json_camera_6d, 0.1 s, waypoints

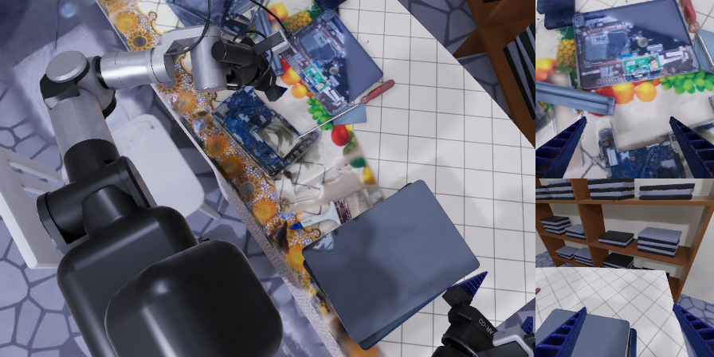R 427 214 675, 71 -58 39, 67 72 -15, 103. L 20 -278 984, 54 -16 83, 46 88 -13, 103. Camera 1012, 0 -21 -98
{"right": {"position": [0.427, 0.214, 0.675], "rotation": [0.197, -0.369, -0.908, 0.673, 0.725, -0.148], "gripper": 0.103}, "left": {"position": [0.020, -0.278, 0.984], "rotation": [0.706, -0.450, -0.547, 0.463, 0.878, -0.125], "gripper": 0.103}}

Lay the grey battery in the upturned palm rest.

{"right": {"position": [0.427, 0.213, 0.675], "rotation": [0.197, -0.369, -0.908, 0.673, 0.725, -0.149], "gripper": 0.103}, "left": {"position": [0.018, -0.302, 0.996], "rotation": [0.645, -0.555, -0.526, 0.587, 0.800, -0.125], "gripper": 0.103}}
